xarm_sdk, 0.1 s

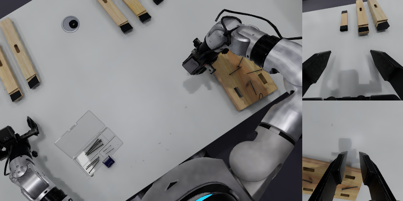R 250 -232 72, 0 32 -95, 99 11 4, 25. L 415 278 32, 84 -1 -53, -8 -99 -10, 85. Camera 142 -9 773, 14 -10 -98, -58 -81 0
right.set_servo_cartesian([250.2, -231.7, 72.4, 177.8, -18.6, 96.9])
right.set_gripper_position(252)
left.set_servo_cartesian([414.9, 278.3, 32.5, -169.1, -57.0, -13.8])
left.set_gripper_position(850)

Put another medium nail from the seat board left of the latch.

right.set_servo_cartesian([233.1, -271.0, 69.5, 179.0, -17.3, 95.5])
right.set_gripper_position(256)
left.set_servo_cartesian([414.9, 278.5, 32.7, -169.1, -57.0, -13.7])
